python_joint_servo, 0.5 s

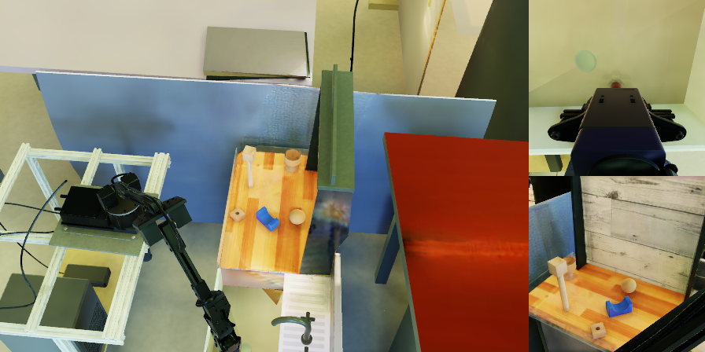R joints -44 54 -9 3 44 -47, 292 -286 62, 1 -1 -100, 1 -100 1, 23. Camera 432 -733 1310, -7 62 -78, 99 12 0
arm.servo_j([-0.771, 0.935, -0.154, 0.046, 0.765, -0.818])
arm.gripper.move(0.023)

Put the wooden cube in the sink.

arm.servo_j([-0.763, 0.869, -0.124, 0.049, 0.815, -0.818])
arm.gripper.move(0.047)
